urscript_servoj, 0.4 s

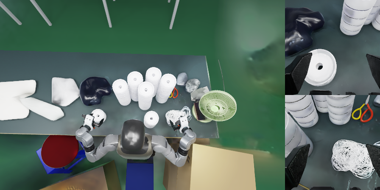R joints 25 -40 -71 -44 33 71 69, 163 -277 191, 74 33 -58, 36 -93 -7, 82. L joints 21 39 72 -48 -19 71 -80, 168 274 190, 76 -33 -56, -38 -92 2, 82. Camera -19 -33 1155, 35 -1 -94, 2 -100 1
servoj([0.4375, -0.6964, -1.2438, -0.7732, 0.5787, 1.2352, 1.2041]) # right
rq_move(0) # right
servoj([0.3590, 0.6729, 1.2620, -0.8300, -0.3387, 1.2353, -1.3973]) # left
rq_move(0) # left

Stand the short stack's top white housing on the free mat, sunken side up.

servoj([0.3847, -0.7893, -0.9379, -0.5221, 0.4256, 0.9695, 1.1786]) # right
rq_move(168) # right
servoj([0.2837, 0.7400, 1.0790, -0.8200, -0.3622, 1.1561, -1.3994]) # left
rq_move(166) # left
